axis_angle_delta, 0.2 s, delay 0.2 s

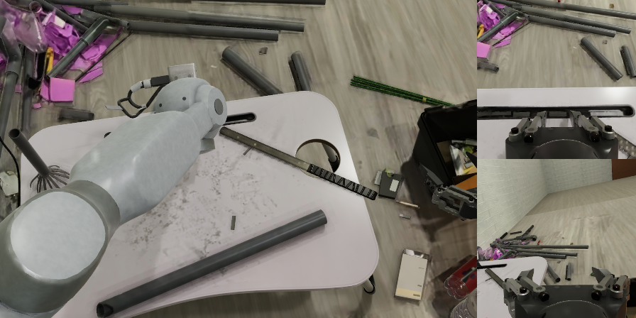R 549 -331 132, 92 23 -32, 18 -97 -19, 91. L 756 59 13, 49 0 -87, 1 -100 0, 35. Camera 138 68 981, 48 -8 -87, -16 -99 0

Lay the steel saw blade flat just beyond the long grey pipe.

right position: 2.6 5.9 0.3; rotation: 0.76 0.65 -0.07 21.4; gripper: 6.6
left position: -2.6 1.6 2.8; rotation: -0.78 0.51 -0.36 1.8; gripper: 3.7
